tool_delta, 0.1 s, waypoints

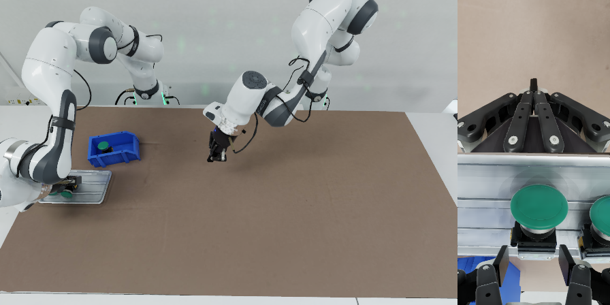R -576 846 498, 1 81 59, -100 1 -1, 56. L -51 746 523, -36 93 -9, -24 0 97, 0. Camera 881, 1 80 60, 100 -1 0

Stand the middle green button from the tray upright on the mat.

R509501508499503501496 L500501500500499500501
